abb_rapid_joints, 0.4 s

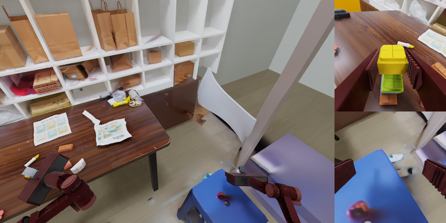R joints 118 -78 -86 -78 18 52 -7, 610 -390 -154, 61 2 -79, -1 -100 -4, 92. L joints 53 71 -41 -100 35 119 -110, 491 524 86, 33 83 -45, 94 -25 21, 31. Base. Camera 182 1 692, 75 -1 -66, -1 -100 1
T_ROB_R: MoveAbsJ [118.1,-77.6,-86.3,-77.6,17.9,52.4,-6.8], vmax, fine, tool0;
T_ROB_R: g_MoveTo 92.0;
T_ROB_L: MoveAbsJ [52.5,70.6,-40.8,-99.8,35.4,119.2,-109.9], vmax, fine, tool0;
T_ROB_L: g_MoveTo 31.2;
Set_base [0.0,0.0,0.0];

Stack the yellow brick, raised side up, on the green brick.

T_ROB_L: MoveAbsJ [53.5,72.3,-42.1,-98.4,38.3,118.4,-108.2], vmax, fine, tool0;
T_ROB_L: g_MoveTo 25.5;
